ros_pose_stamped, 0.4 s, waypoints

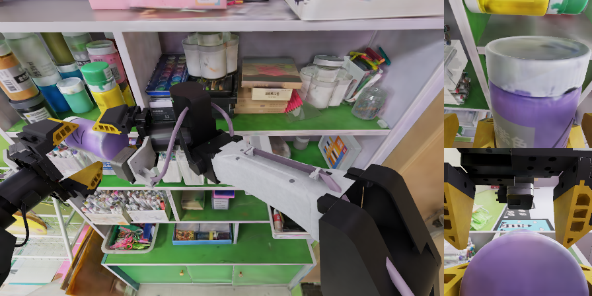R 363 232 359, -9 100 -2, 1 2 100, 64. L 355 278 348, 92 -40 -3, 5 4 100, 94. Camera 72 8 617, 73 0 -69, 0 -100 -1
right_pose: {position: {x: 0.3628, y: 0.2316, z: 0.3588}, orientation: {x: 0.026, y: -0.714, z: -0.699, w: 0.038}}
right_gripper: {position: 0.0641}
left_pose: {position: {x: 0.3548, y: 0.2785, z: 0.3477}, orientation: {x: 0.588, y: 0.411, z: 0.366, w: 0.593}}
left_gripper: {position: 0.0935}

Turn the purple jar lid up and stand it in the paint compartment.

right_pose: {position: {x: 0.3628, y: 0.2315, z: 0.3585}, orientation: {x: 0.026, y: -0.714, z: -0.699, w: 0.038}}
right_gripper: {position: 0.0514}
left_pose: {position: {x: 0.3808, y: 0.2713, z: 0.3537}, orientation: {x: 0.585, y: 0.410, z: 0.376, w: 0.590}}
left_gripper: {position: 0.0939}
